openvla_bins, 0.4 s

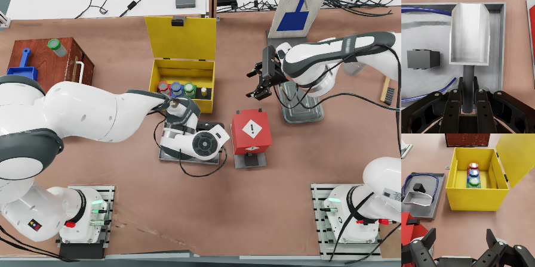R 189 -193 973, -66 18 73, 9 -95 31, 88. L 21 63 1007, 3 8 100, 100 8 -4, 16. Camera 1038, -5 -32 -95

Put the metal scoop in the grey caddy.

127 127 128 128 128 128 254 128 132 138 129 128 129 0
